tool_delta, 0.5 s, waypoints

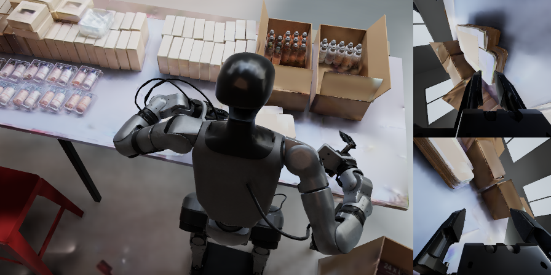R 357 926 582, -12 34 93, 54 -77 34, 80. L 59 965 701, 81 57 14, -57 82 0, 21. Camera 1034, 0 84 55, 100 0 0

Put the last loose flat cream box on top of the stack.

R500500500500500500501 L497501492501499501501
